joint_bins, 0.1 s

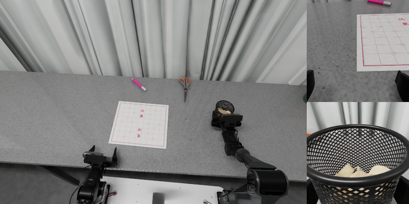R joints 1 85 -27 -1 -39 -3, 394 -297 84, 97 4 -25, 5 -100 2, 84. L joints -2 -1 2 -1 21 3, 173 299 41, 94 -1 -34, -4 -100 -8, 100. Camera -116 43 905, 56 3 -82, 6 -100 0

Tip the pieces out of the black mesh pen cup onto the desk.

132 126 123 118 140 131 152 128 128 128 128 128 128 255
